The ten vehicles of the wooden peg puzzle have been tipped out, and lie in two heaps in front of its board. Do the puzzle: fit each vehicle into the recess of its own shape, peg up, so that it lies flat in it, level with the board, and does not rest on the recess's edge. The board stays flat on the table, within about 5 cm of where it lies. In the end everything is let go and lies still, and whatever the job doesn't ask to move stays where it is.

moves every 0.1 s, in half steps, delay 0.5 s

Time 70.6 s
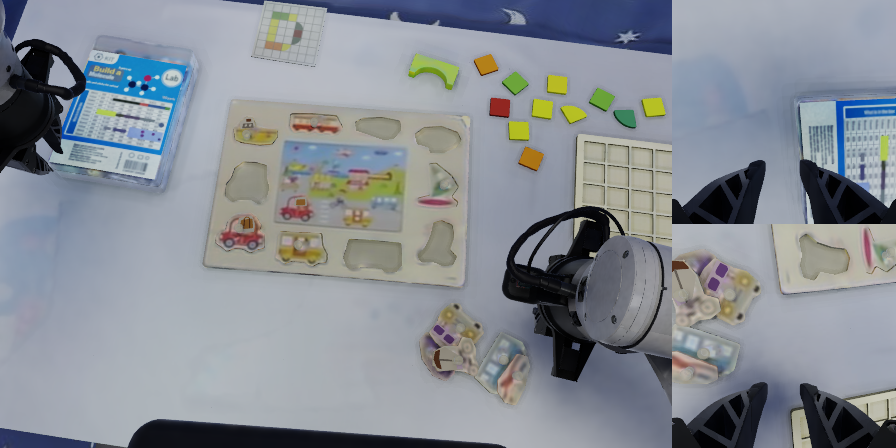C570 R557678294494597522521479596025e610624221 L422675334500600500525500597024e416548286

R493500491494488497500e509476527
R493500493494490499500e511472527
R499500494496490497500
R497502492496490497500
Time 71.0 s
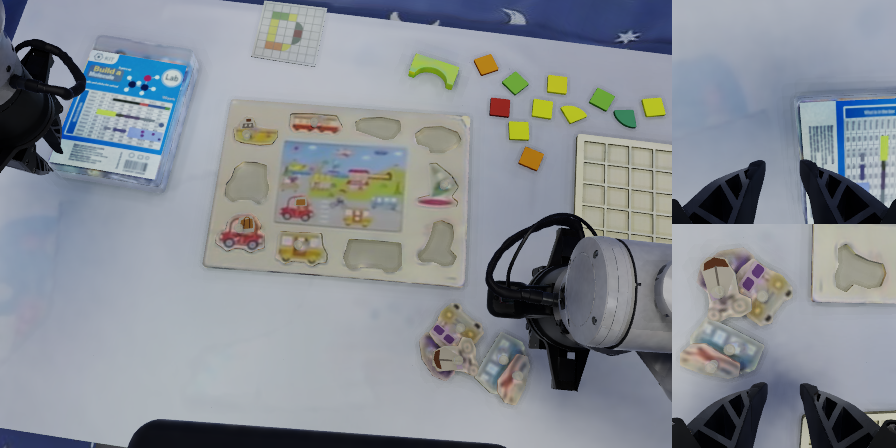C570 R554678291496599515508485599025e613619228 L422675334500600500525500597024e416548286

R495502493496490497500
R495500495496494499500e506482519
R498500496496494499500e506478519
R500500496498492496500
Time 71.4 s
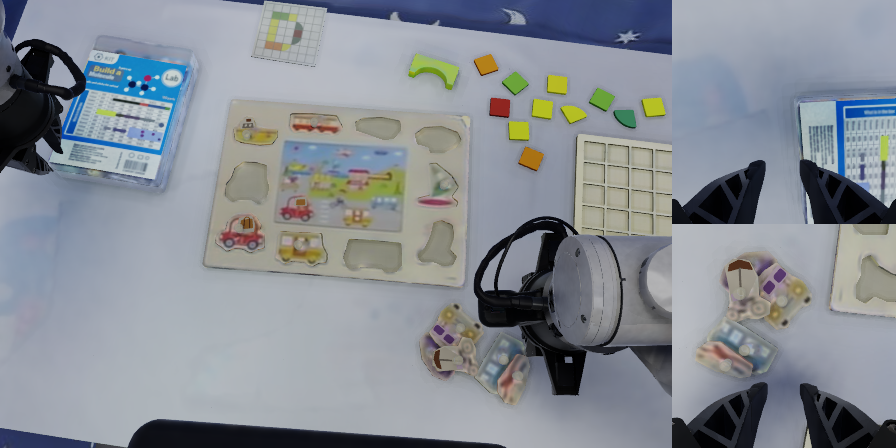C570 R553678289497599510499490600025e614616233 L422675334500600500525500597024e416548286

R495500493496492499500
R493500493496492499500
R495500493496490499500e502486518
R495502493494490499500
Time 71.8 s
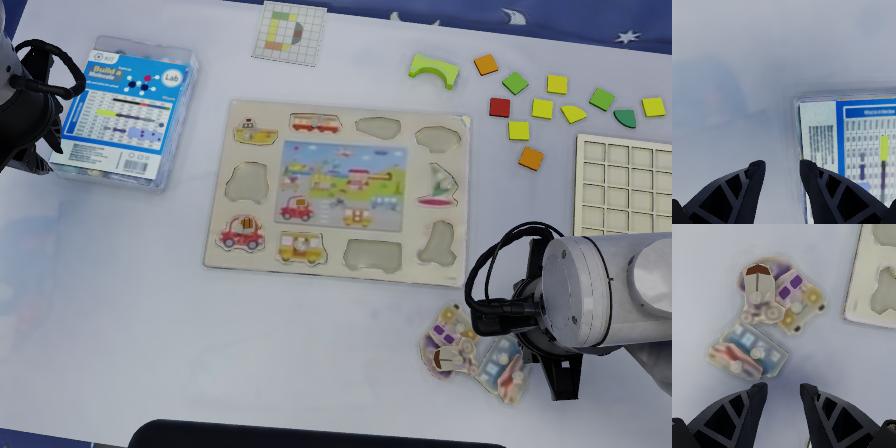C570 R552678287498600506493494600025e614615236 L422675334500600500525500597024e416548286

R497500494496492499500
R495500495496492499500
R498500496
hold
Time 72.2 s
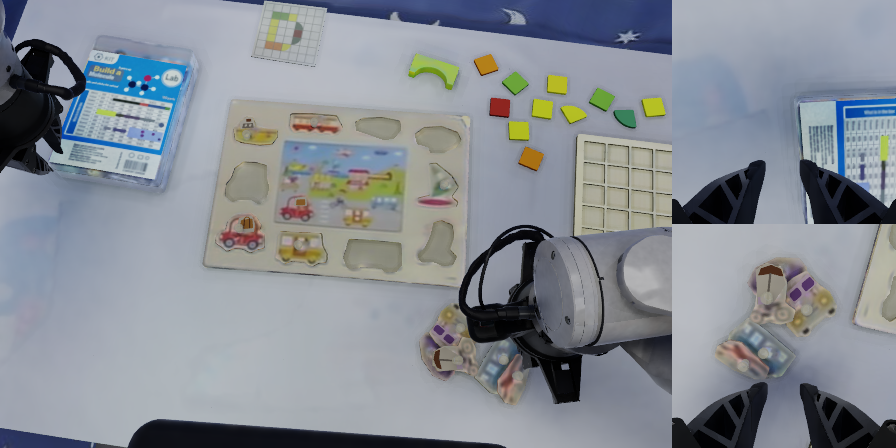C570 R551678285499600503488497599025e615614239 L422675334500600500525500597024e416548286

hold
hold
hold
R492504499501488510500
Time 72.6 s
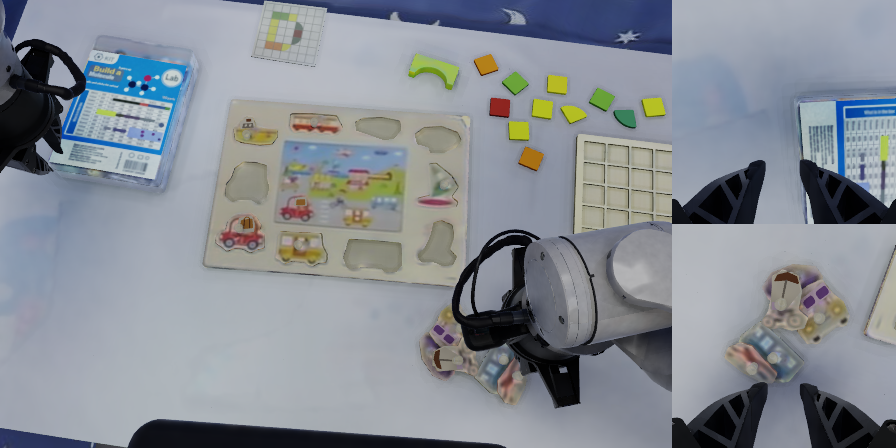C570 R550678284500600500482500598025e615612241 L422675334500600500525500597024e416548286

R482508498502474518500
R483512496504472518500
R483514494504474518500
R489512493501482512500
R492512497503486510500
R490512499503484512500e507478491
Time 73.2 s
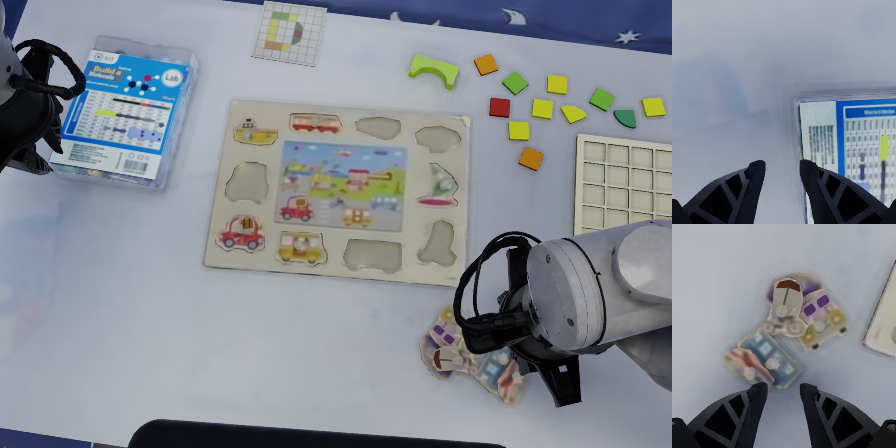C570 R548679284495600500475499597025e615611240 L422675334500600500525500597024e416548286

R492512497503482512500e507478491
R496508499503488508500
R496510497503492506500
R494510497503490506500
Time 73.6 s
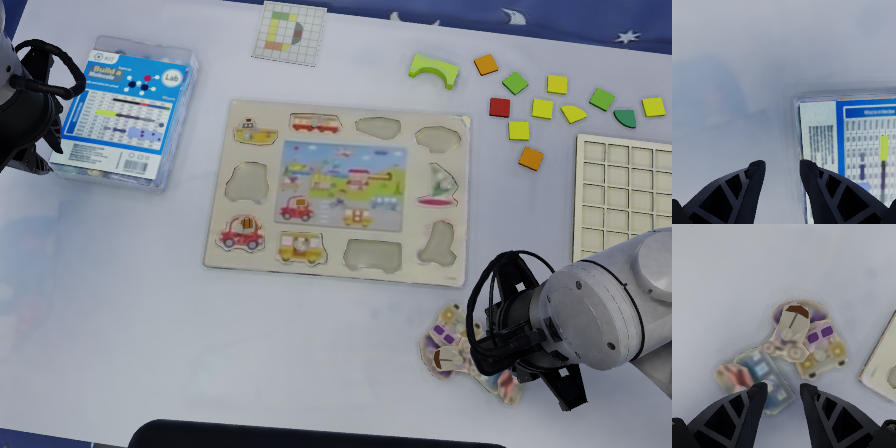C570 R545681283483599501459492591025e617607236 L422675334500600500525500597024e416548286

R496512497503488506500
R496510499503490508500
R498510496503492506500
R498508496500492504500
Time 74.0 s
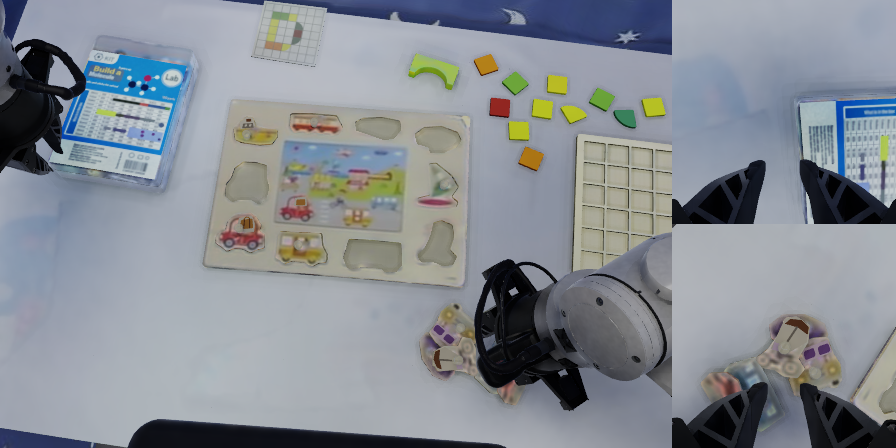C570 R543683283476597502450486586025e618604234 L422675334500600500525500597024e416548286

R498508496500492504500
R496510499502494504500
R498510496502494504500
R496510497503494506500
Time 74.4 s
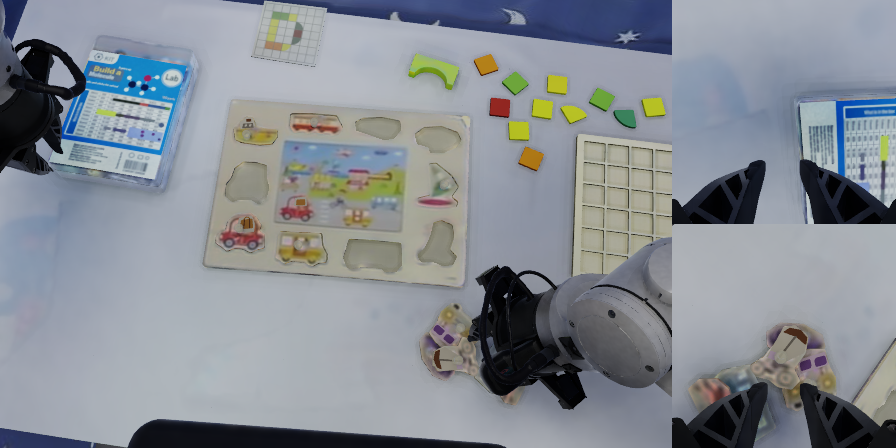C570 R541685283471596502445481581025e618603233 L422675334500600500525500597024e416548286

R498510498502494504500
R498510496502492504500
R496510499503492506500
R498510496502494504500
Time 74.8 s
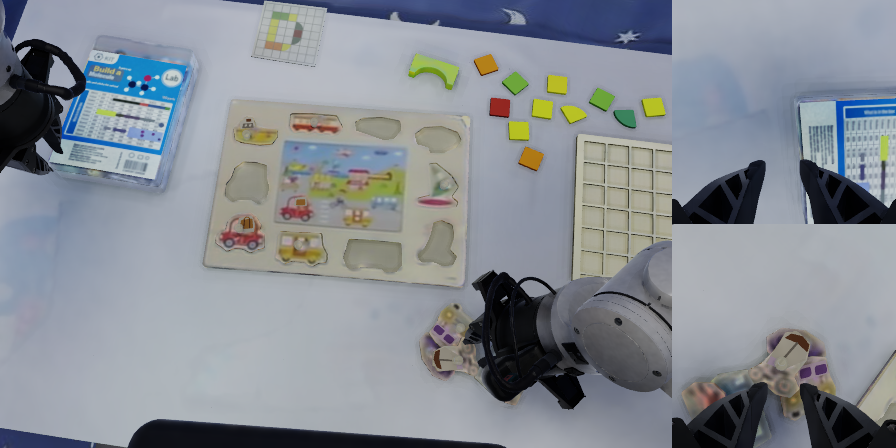C570 R540686283467595502441478578025e618603233 L422675334500600500525500597024e416548286

R500508498
R502504498
hold
hold
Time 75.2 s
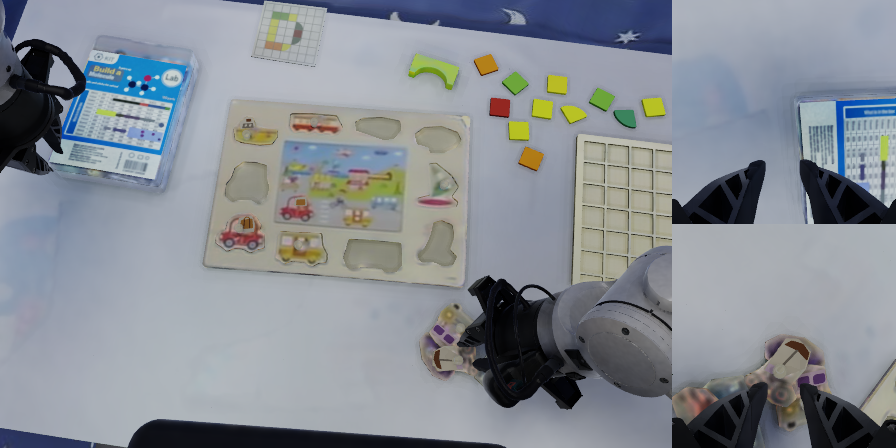C570 R539688283464593502438474574025e618602232 L422675334500600500525500597024e416548286

hold
R493508495
R485514492
R481516490502500502500
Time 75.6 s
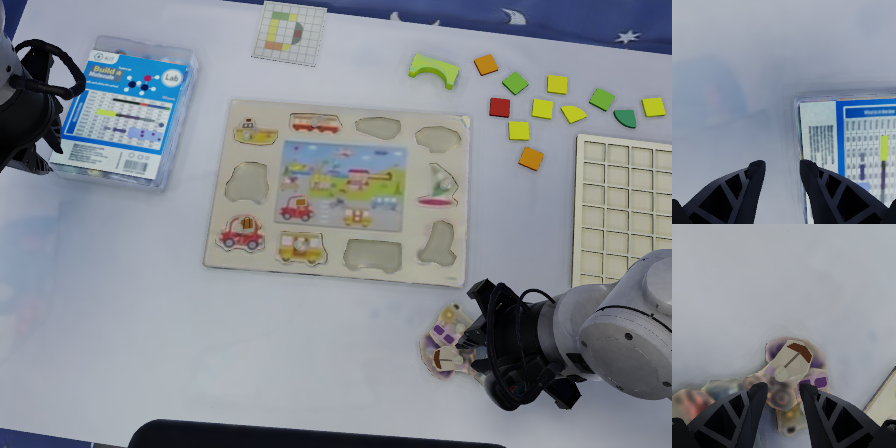C570 R539689283463593503437472572025e618603232 L422675334500600500525500597024e416548286

R489510493
R493508495
R492510499
R494510501
R496508500
R496506500
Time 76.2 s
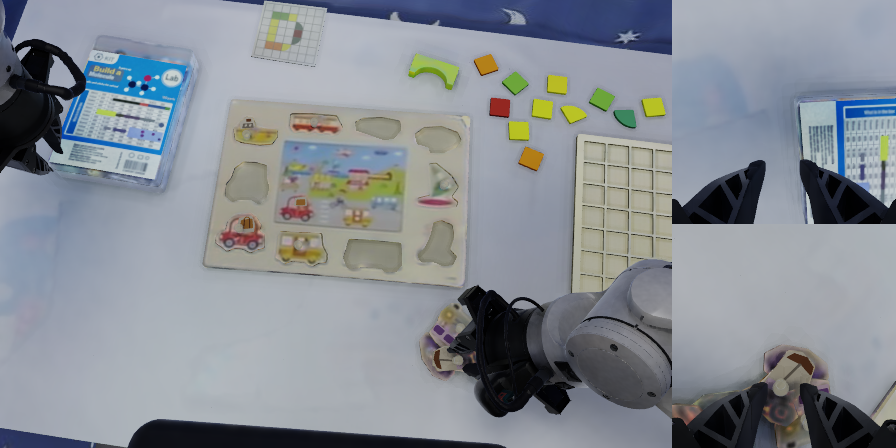C570 R537691282462593504437472572025e618605232 L422675334500600500525500597024e416548286

R498504500
R500502500500500500475
R500502500500500500475
R498502500500500500488
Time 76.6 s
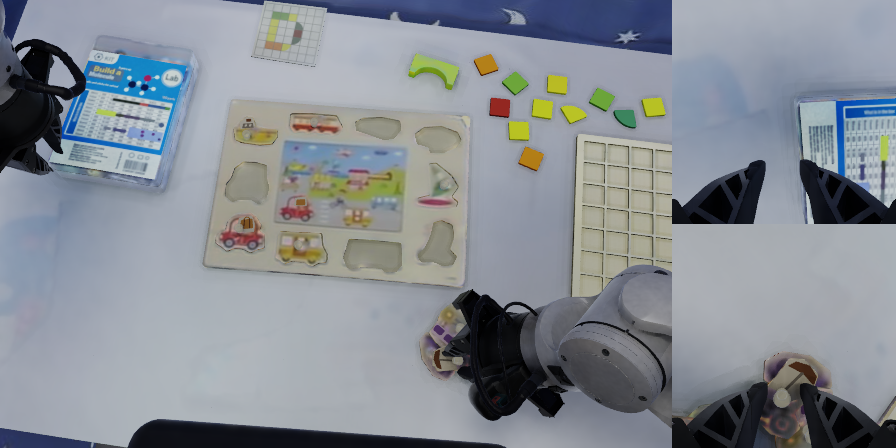C570 R536693281462592504437471572025e618606233 L422675334500600500525500597024e416548286

R500502500500500500491
R500500498498500500491
R502500498498500500491
R502492500
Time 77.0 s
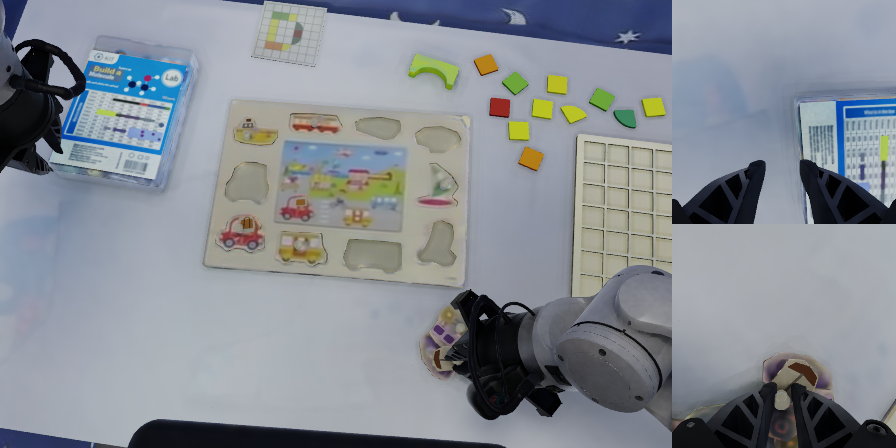C570 R535694281462592504437471572011e617607233 L422675334500600500525500597024e416548286

R500484502
R499474504
R497468504
R499464504
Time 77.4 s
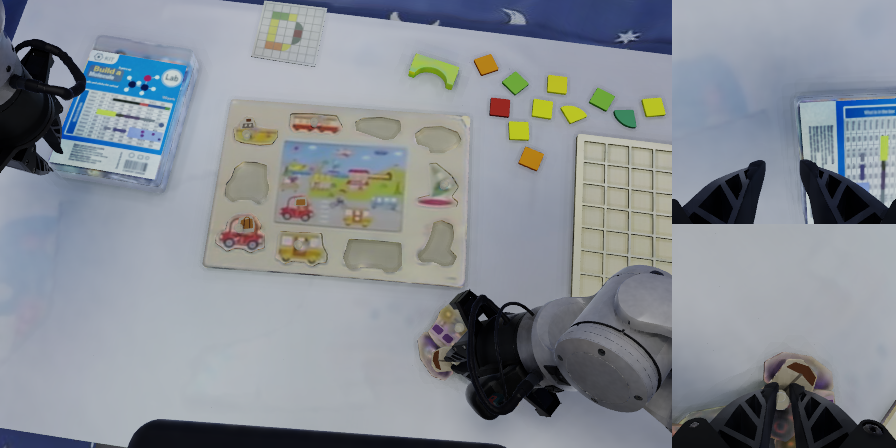C570 R535694281462592503437471572010e617607233 L422675334500600500525500597024e416548286

R498468502
R499482504
R496492502
R496494502
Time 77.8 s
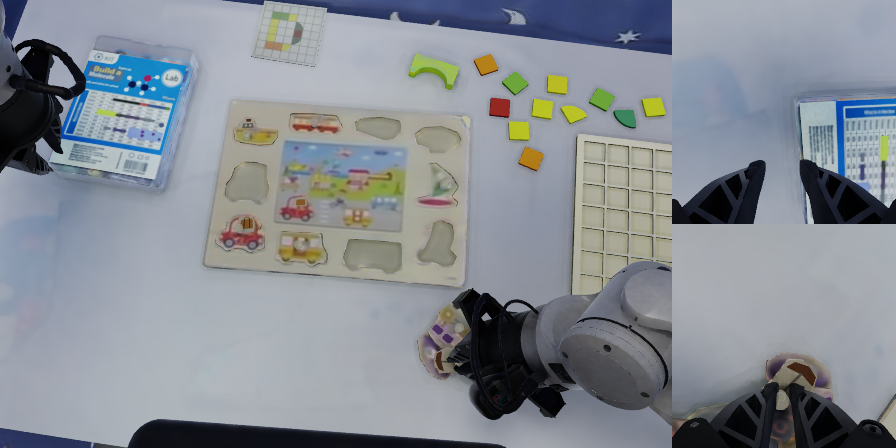C570 R535691281462592502437472572010e618605233 L422675334500600500525500597024e416548286

R496494502
R496496502
R496496502
R496496502
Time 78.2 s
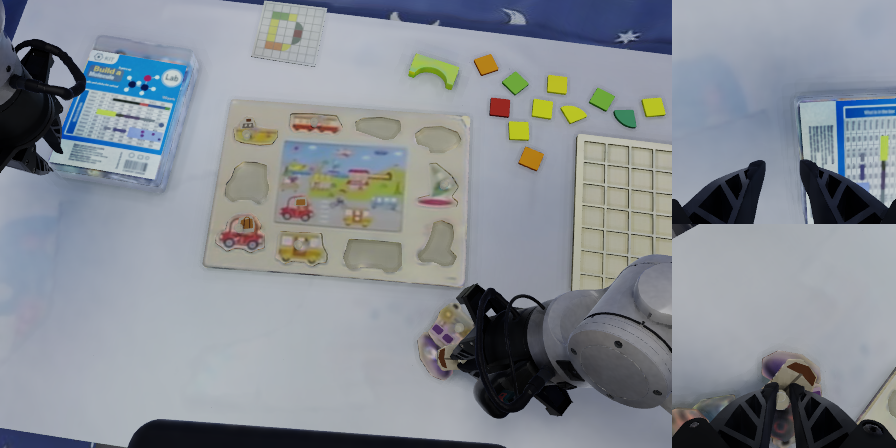C570 R536687281462593502437472572010e618603232 L422675334500600500525500597024e416548286

hold
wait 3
R500500498e500498500
R495500493495504505491e500496502
R490500483487506510491e502492504
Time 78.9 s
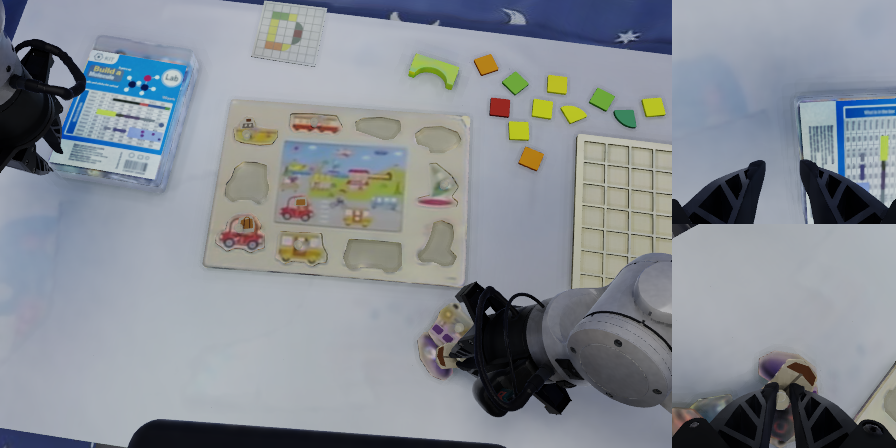C570 R535686281462592503437472572010e618603233 L422675334500600500525500597024e416548286

R488500483483510512491e503488506
R486498484480514517491e503486506
R484494484476518519491e502482504
R487490490474524521491e502480504
R486484500475528523491e504478501
R489480511475534525491e504478498
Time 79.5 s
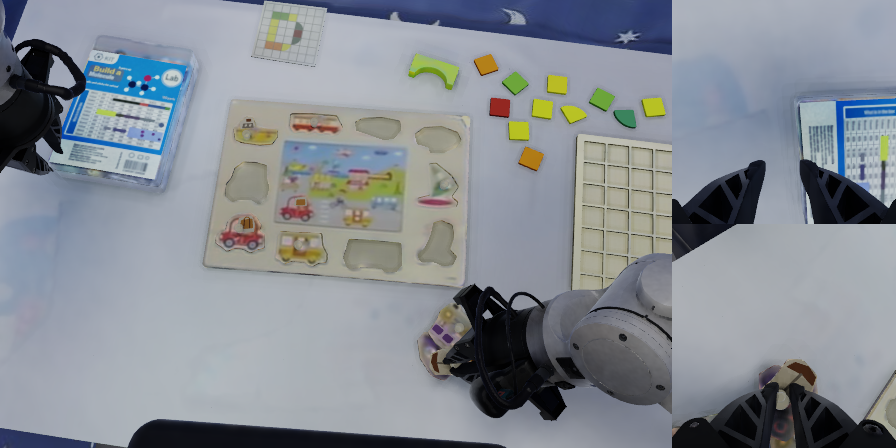C570 R533686279457590498441473576010e618602233 L422675334500600500525500597024e416548286

R493476525475540525491e503478496
R500476536477542525491e503480494
R506474548479544525491e503482492
R513476557481546523491e501484492
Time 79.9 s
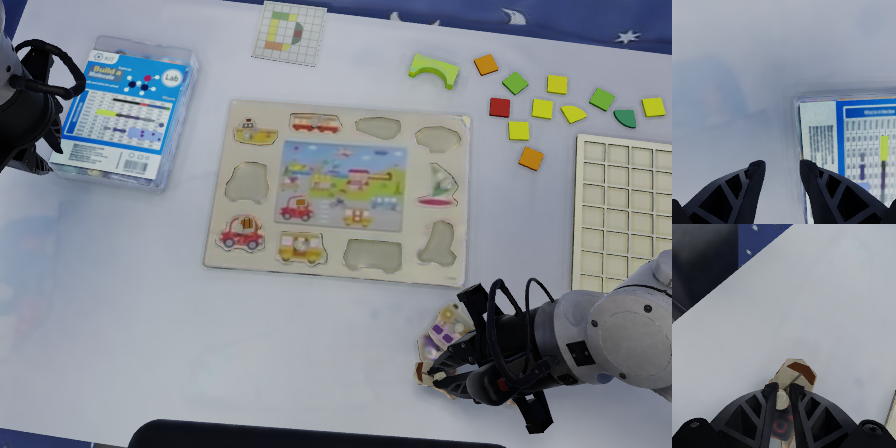C570 R528683276442581490457479588010e619599234 L422675334500600500525500597024e416548286

R520478562482546520491e501486490
R524480562486544518491e501488490
R527484557490540515491e501490490
R526490549492532513491e501492492
